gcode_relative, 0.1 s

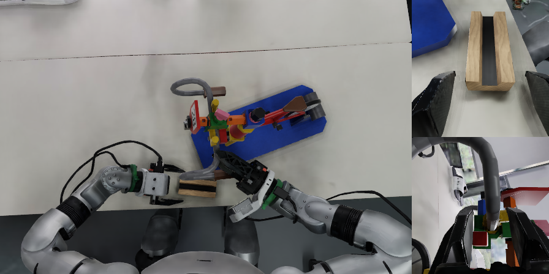R 238 -23 192, 52 85 8, 9 -14 99, 29. L 178 65 17, -8 -86 -50, -100 8 1, 62. Camera 176 -7 862, 15 2 -99, 3 -100 -1

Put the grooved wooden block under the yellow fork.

T1 G91 G1 X1.1 Y1.4 Z0.1 A0.0 B0.0 C0.0 S27.8
T2 G91 G1 X0.1 Y-2.3 Z-1.2 A0.0 B0.0 C0.0 S61.6
